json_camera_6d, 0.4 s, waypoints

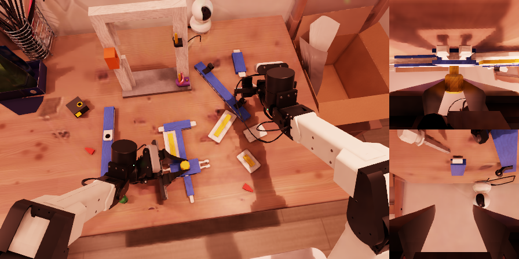R 190 -157 758, -9 -57 82, -99 10 -4, 53. L -29 106 728, 91 -5 42, -22 -90 37, 26. Camera 752, 0 -40 -91
{"right": {"position": [0.190, -0.157, 0.758], "rotation": [0.056, 0.819, 0.571, -0.994, 0.098, -0.043], "gripper": 0.053}, "left": {"position": [-0.029, 0.106, 0.728], "rotation": [-0.358, 0.425, 0.831, -0.222, -0.904, 0.366], "gripper": 0.026}}

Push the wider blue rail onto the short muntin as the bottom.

{"right": {"position": [0.180, -0.191, 0.806], "rotation": [0.092, 0.839, 0.537, -0.986, 0.152, -0.068], "gripper": 0.054}, "left": {"position": [-0.031, 0.120, 0.737], "rotation": [-0.384, 0.464, 0.798, -0.224, -0.885, 0.407], "gripper": 0.000}}
